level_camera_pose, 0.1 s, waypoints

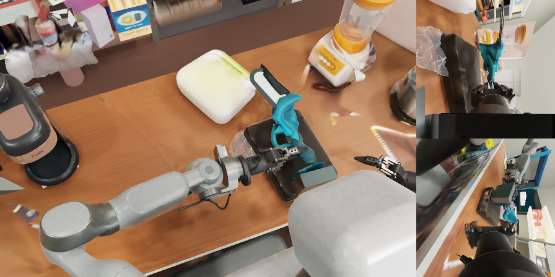R 413 1082 412, -77 45 45, -39 -89 23, 89. L 255 1046 446, 92 17 35, 16 -99 4, 21. Camera 1172, 0 91 42, 100 0 0
R603770353423545545461411523089 L564761361592517535516401504021

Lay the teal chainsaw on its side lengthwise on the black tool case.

L564762362593515535515401503000
